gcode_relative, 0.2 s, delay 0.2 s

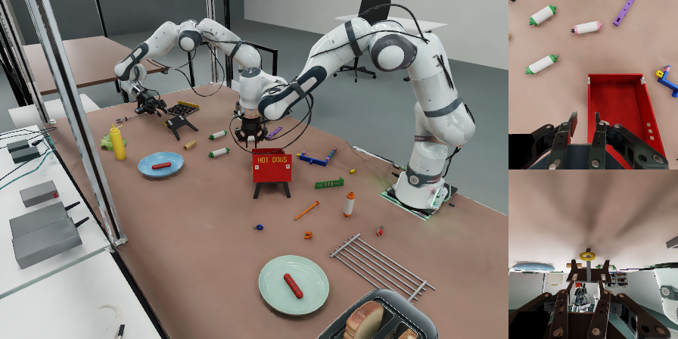R 463 -712 85, -23 90 -36, -97 -25 0, 40. L 371 -41 137, -16 -21 -96, -81 59 1, 30. Camera 1126 908 806, -53 -65 -55, -78 63 0

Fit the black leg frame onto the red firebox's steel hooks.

T1 G91 G1 X-4.0 Y16.9 Z-5.9 A0.0 B0.0 C0.0 S39.7
T2 G91 G1 X-0.2 Y0.4 Z0.0 A0.0 B0.0 C0.0 S30.1
